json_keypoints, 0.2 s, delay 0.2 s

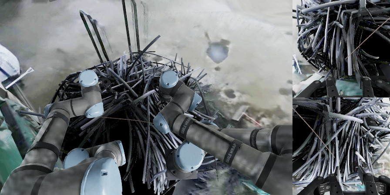R 329 -186 351, 21 -8 -98, 65 -74 20, 47. L 364 231 352, 24 19 -95, -78 -55 -31, 48. Camera -129 -45 1164, 52 -3 -86, -5 -100 1
{"right": {"points": [304.1, -176.3, 468.3, 306.9, -161.1, 344.6, 350.6, -210.6, 357.8]}, "left": {"points": [335.4, 207.8, 466.1, 338.0, 212.3, 341.6, 390.4, 249.5, 362.3]}}

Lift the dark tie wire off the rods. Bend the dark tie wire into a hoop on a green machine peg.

{"right": {"points": [302.1, -160.9, 434.8, 301.5, -151.7, 311.1, 346.0, -193.7, 323.6]}, "left": {"points": [337.0, 192.9, 431.3, 337.2, 206.2, 308.1, 389.5, 234.6, 327.0]}}
